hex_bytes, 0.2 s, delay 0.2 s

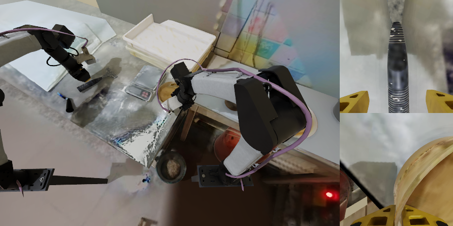R 48 576 346, -15 96 23, -56 -27 78, 4. L -434 539 489, 12 99 12, 69 1 -72, 51. Camera 615, 0 89 46, 100 0 0

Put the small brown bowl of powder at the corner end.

8067EC7FE8037FB80C9477D080390C7FA7F67FF728
